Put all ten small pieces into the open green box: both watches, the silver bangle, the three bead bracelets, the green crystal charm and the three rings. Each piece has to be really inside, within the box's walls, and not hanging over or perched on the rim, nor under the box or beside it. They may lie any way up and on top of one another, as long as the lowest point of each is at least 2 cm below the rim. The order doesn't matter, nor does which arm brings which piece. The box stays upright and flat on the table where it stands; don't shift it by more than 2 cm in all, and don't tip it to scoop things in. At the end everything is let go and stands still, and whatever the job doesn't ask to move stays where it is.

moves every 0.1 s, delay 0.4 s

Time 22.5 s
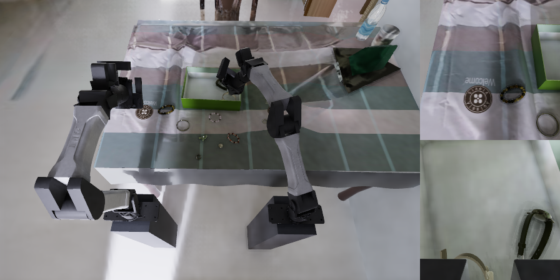C561 R522710430449581528529486595007 L426665382504567574600499496074

R493502504
R494502503
R496501502
R498500501
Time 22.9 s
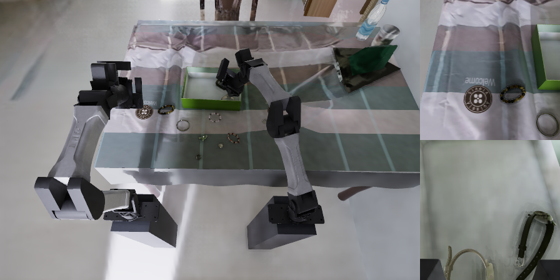C561 R522711431449581528528485595024 L426665382504567574600499496074

hold
hold
hold
hold
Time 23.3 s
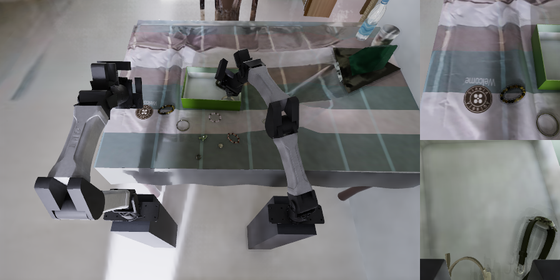C561 R520712431448581528527485595022 L426665382504567574600499496074

R502493499
R503486499
R505467495
R507450493501502500500
R510437482500510499500
R512431474498517498500
R514447451491528494500
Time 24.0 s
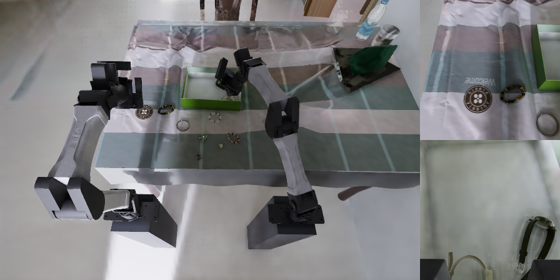C561 R520709430448581527527486595022 L426665382504567574600499496074

R511455441490536493500
R509475432487542491500
R510496430485546490500
R512515430484545490522
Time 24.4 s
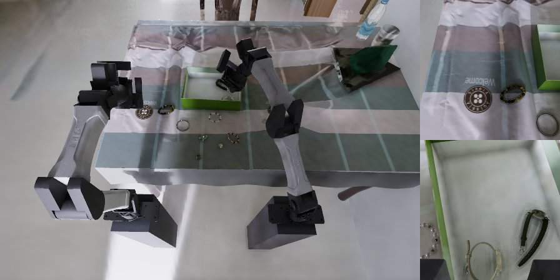C561 R523696423452584526534491594022 L426665382504567574600499496074

R514523429485544490522
R513517436491535492533
R510508444497526495520
R508501456501517498513
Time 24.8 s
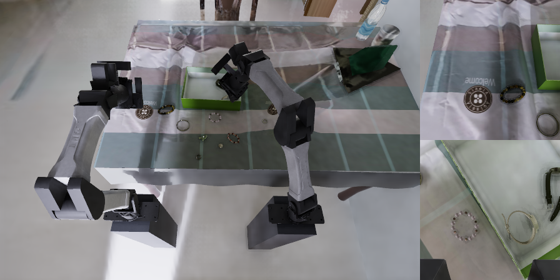C561 R522691401469592525563500578028 L426665382504567574600499496074

R508499462502511499500
R508498473502508499500
R508498479502506499500
R507495489503505499500
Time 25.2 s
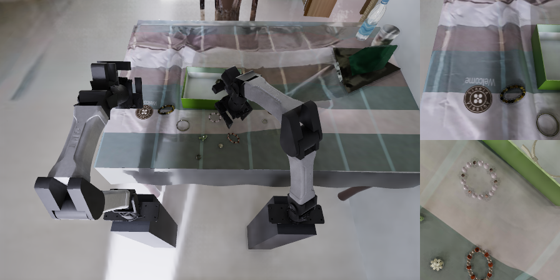C561 R524702380485597518582502557069 L426665382504567574600499496074

R506492493503504499500
R506491496503503500500
R506491496503502500500
R506491496503502500500
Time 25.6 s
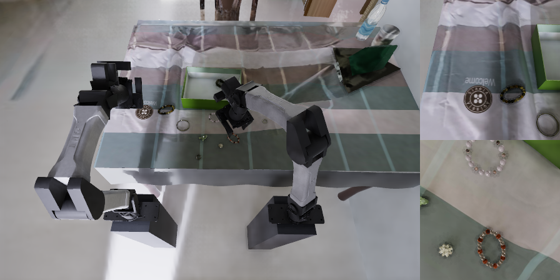C561 R524704372487598517585502552068 L426665382504567574600499496074

R506491496503502500500
R504491498503502500500
R503495499
R502499499
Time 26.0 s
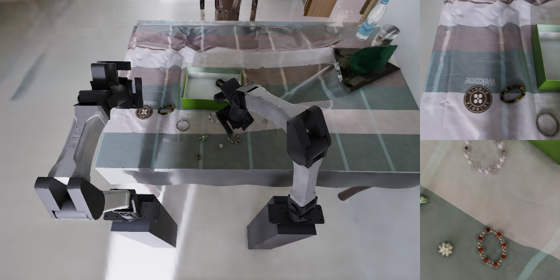C561 R525704372488598518586502551068 L426665382504567574600499496074

R501502499
hold
hold
hold
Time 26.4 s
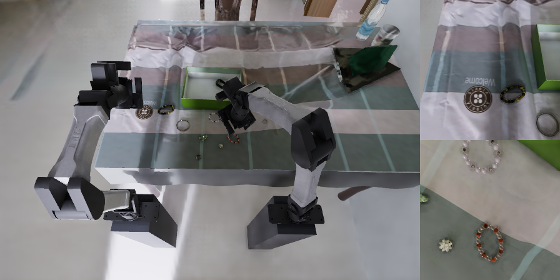C561 R526702371488597521587500550068 L426665382504567574600499496074

R500507499499500500500
R501513498498500499500
R500524500497500499500
R498533504497500499500
R497539505497500498500
R499543503495500497500
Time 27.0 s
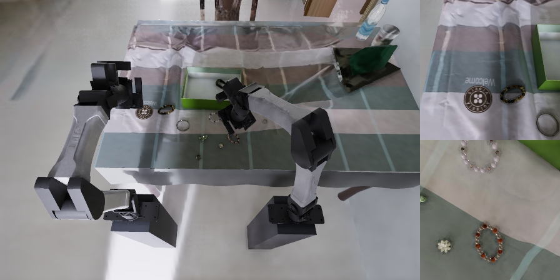C561 R526703371488597521587500549068 L426665382504567574600499496074

R500539502495500497500
R499533502496500498500
R500527501497500498500
R501524499497500498500
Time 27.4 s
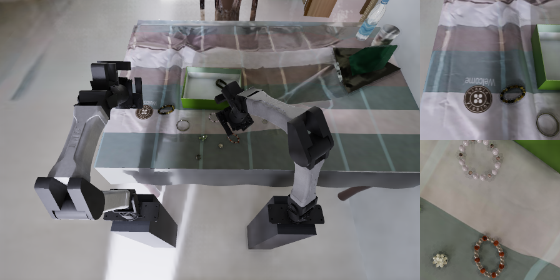C561 R524709374486596523587500549068 L426665382504567574600499496074

R502522498496500498500
R502521498496500498500
R502519498496500498500
R503517497496500498500
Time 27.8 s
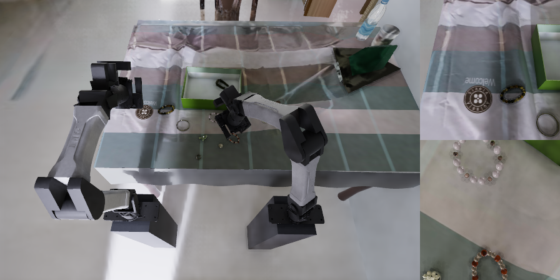C561 R523715375486596524587500549068 L426665382504567574600499496074

R503516496496500498500
R503515496496500498500
R503515497496500498500
R503514497496500498500
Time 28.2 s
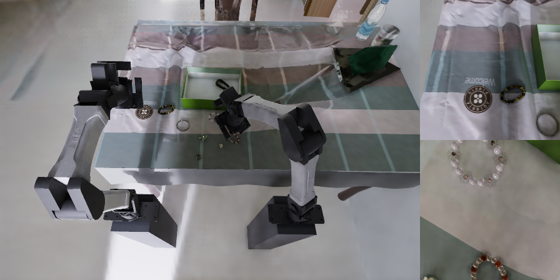C561 R523717376486596524587500549068 L426665382504567574600499496074

R502512498497500498500
R501506499
hold
hold
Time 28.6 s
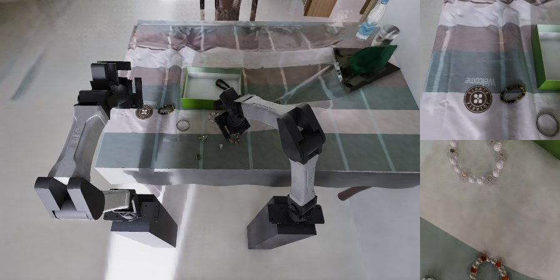C561 R523719375487596523587500549068 L426665382504567574600499496074

R500501500
R500499500
R500499500499500500460
R500499501499500500460
R500499501500500500460
R500500500500500500463
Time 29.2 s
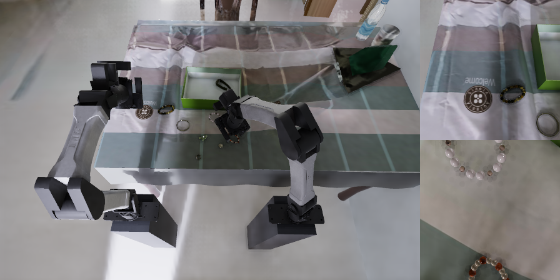C561 R523721375488597521587500549068 L426665382504567574600499496074

R501500500499500500463
R501500500499500500463
hold
hold
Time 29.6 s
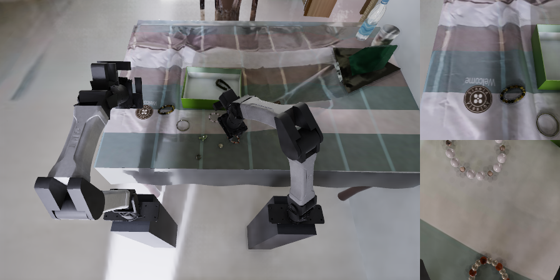C561 R523721375488597521587500549038 L426665382504567574600499496074

hold
hold
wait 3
R498495506
R497489511
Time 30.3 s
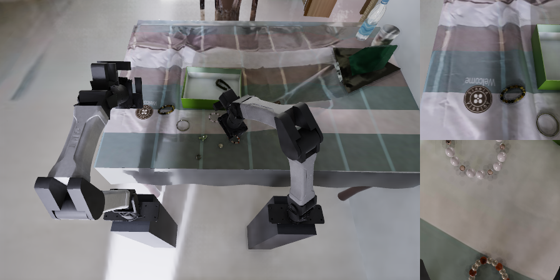C561 R524720375488597521587500549038 L426665382504567574600499496074

R492475525503501501490
R487461539505502503490
R483447557514510510490
R481441565521518516490
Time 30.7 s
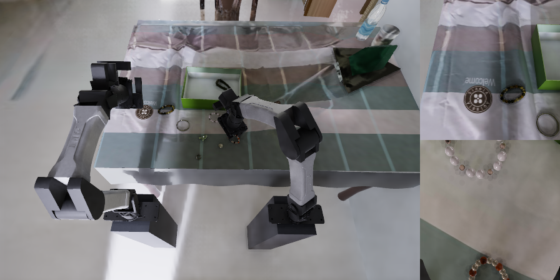C561 R523720375489598519587500549038 L426665382504567574600499496074

R483443564524526520490
R483444562525530522490
R483445563524531522490
R483441568524532522490
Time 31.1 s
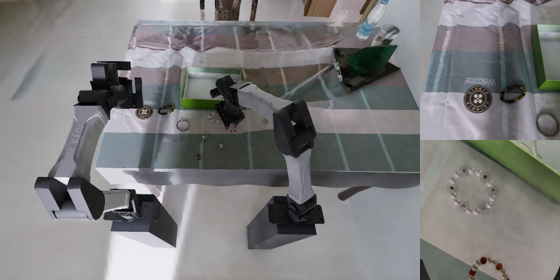C561 R519710387486596525589501546038 L426665382504567574600499496074

R482452574519525517490
R484475574510517511490
R488515563503510505490
R491541552502506502490
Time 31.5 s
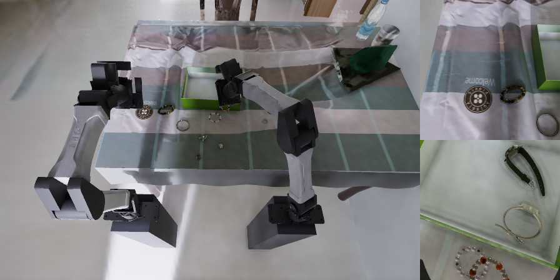C561 R512696407477581553597513523038 L426665382504567574600499496074

R495551533501504501490
R497549522501503501490
R500534514502503501490
R503530507501503501490
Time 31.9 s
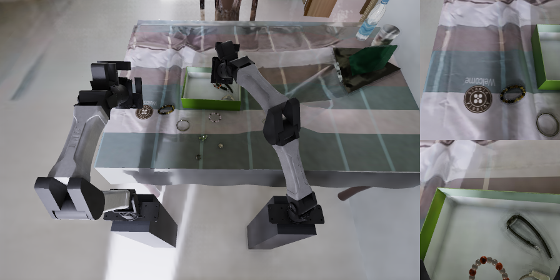C561 R505691431477571566597522510038 L426665382504567574600499496074

R505527503
R506524500
R506516500
R506508501
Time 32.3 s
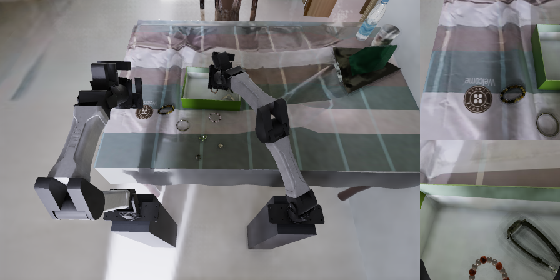C561 R502707438477570567597523509038 L426665382504567574600499496074

R506504502500502500516
R505503502501502500516
R505503502501502500516
R505502500
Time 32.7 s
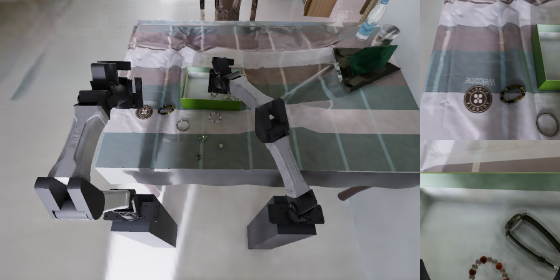C561 R502713438477571567597523508038 L426665382504567574600499496074

R503497501
R501494502
R500494502
R500494501
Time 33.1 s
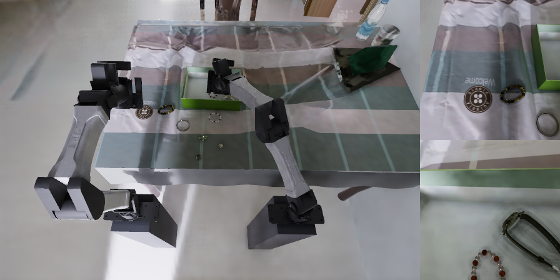C561 R503715438478571567597523508054 L426665382504567574600499496074

R500494501
R500494500
R499493501
R499493501
